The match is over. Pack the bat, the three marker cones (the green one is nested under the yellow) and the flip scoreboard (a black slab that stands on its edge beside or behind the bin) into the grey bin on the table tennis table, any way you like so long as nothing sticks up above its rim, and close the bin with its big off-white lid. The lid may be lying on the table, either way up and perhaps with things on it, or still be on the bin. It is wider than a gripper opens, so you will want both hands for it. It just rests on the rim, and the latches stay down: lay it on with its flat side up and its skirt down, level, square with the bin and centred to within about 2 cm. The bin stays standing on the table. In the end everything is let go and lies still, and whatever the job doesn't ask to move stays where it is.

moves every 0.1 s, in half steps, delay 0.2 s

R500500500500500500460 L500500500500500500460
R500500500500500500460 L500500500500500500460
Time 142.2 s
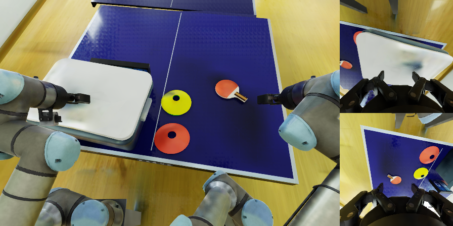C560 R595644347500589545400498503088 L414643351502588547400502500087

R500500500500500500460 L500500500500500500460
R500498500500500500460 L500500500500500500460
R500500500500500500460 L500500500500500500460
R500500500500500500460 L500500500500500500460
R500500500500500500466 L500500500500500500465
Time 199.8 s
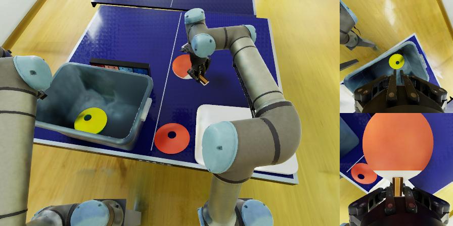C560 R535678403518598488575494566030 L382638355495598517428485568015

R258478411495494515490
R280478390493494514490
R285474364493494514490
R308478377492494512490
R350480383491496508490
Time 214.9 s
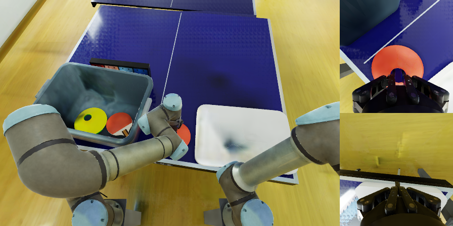C560 R675735343465592516487513402000 L506729355503600499576498565021

L488204541502488469540
L467214519502490471540
L457258501503494475540
L466342493501496484540
L483426496500498492540
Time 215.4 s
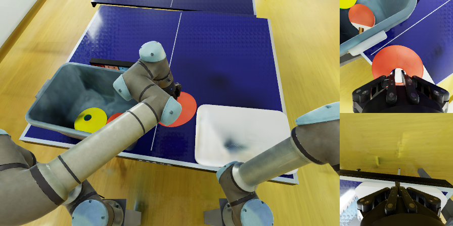C560 R675735343465592516487513402000 L504664364527596501568481571021

L496480499500498498540
L498496500500500500540
L498496500500500500540
L500496500500500500540
L484502510502496502540
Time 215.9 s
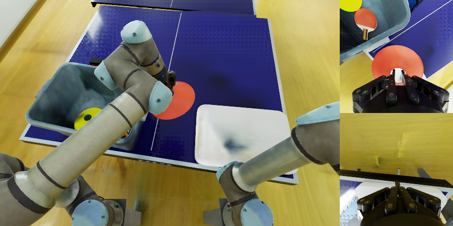C560 R675735343465592516487513402000 L502655363530596501567479572021

L440512533503488503540
L374528562504474509540
L308542580503462514540
L256552581502452518540
L217556565502446520540
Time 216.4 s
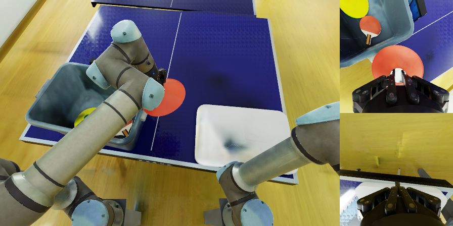C560 R675735343465592516487513402000 L484659372524597506557480580021

L199558538500442520540
L198556505498442521540
L219552478496446519540
L260544457496454517540
L316534452497466513540
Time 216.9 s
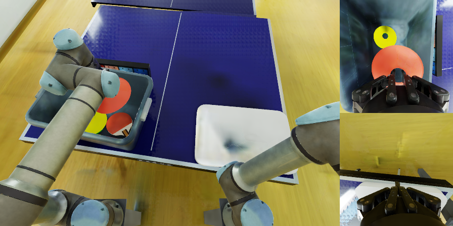C560 R675735343465592516487513402000 L418672379504599512520487597021

L384522464498478509540
L447510483499490504540
L487502495500498500540
L500500498500500500540
L500500498500500500540
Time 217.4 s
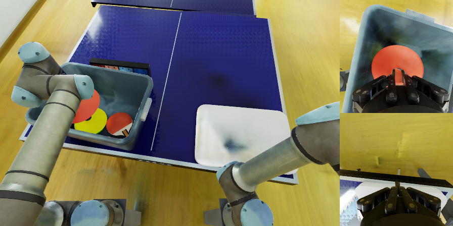C560 R675735343465592516487513402000 L393677373496599511505489599021

L500500500500500500540
L500500498500500500540
L495522507498500498540
L485580528496498499540
L471658545491494496540
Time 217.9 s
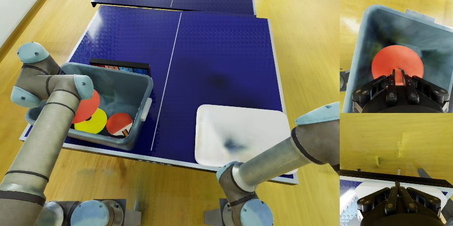C560 R675735343465592516487513402001 L393677373496599511505489599021

L461718545487492497540
L457736528485492495540
L460712506487494495540
L472648494491494496540
L487570495496498499540
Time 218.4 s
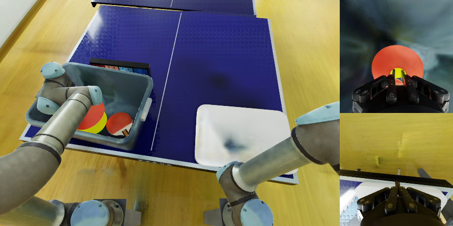C560 R675735343465592516487513402001 L385720380499600502499498600021

L498518498498500500540
L500502500500500500540
L500500500500500500540
L500500502500500500540
L500500500500500500540
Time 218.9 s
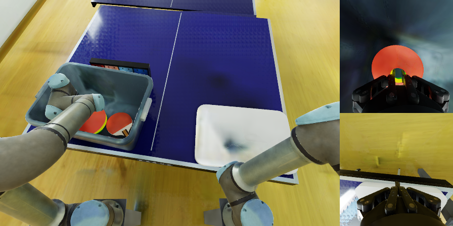C560 R675735343465592516487513402001 L383729380500600500498500600021

L500500500500500500540
L500500502500500500496
hold
hold
hold
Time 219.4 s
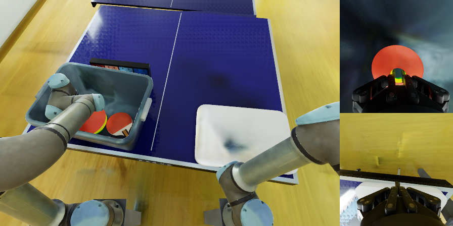C560 R675735343465592516487513402001 L383729380500600500498500600021

hold
hold
hold
hold
L500480502500498500500
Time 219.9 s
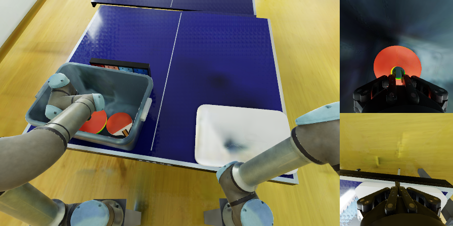C560 R675735343465592516487513402001 L384729380500600500498500600017

L500428508502494498500
L498360511501490496500
L499316504503488495500
L500318492501488496500
L501368485502490498500
